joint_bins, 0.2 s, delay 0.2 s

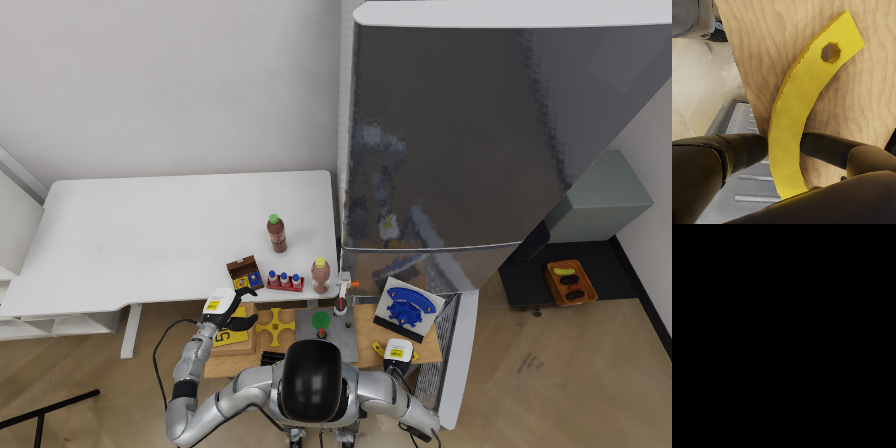R joints 20 -49 58 -7 -35 59 -30, 166 -262 -81, 10 -9 -99, 99 -12 11, 22, tips -19 102 187, -18 138 194, -18 100 111, -38 101 108, -57 105 101. L joints 43 56 20 -12 5 -25 -6, 261 217 145, 28 -70 -66, 96 13 27, 55, tips 10 87 195, 11 157 199, 12 102 112, 31 108 109, 50 113 101. Camera -126 -32 1278, 53 0 -85, 4 -100 2

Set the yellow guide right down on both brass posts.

133 111 130 97 123 142 139 0 128 128 128 128 128 128 128 128 128 128 128 128 128 128 128 128 128 128 128 128 128 128 148 128 128 128 128 128 128 128 128 128 128 128 128 128 128 128
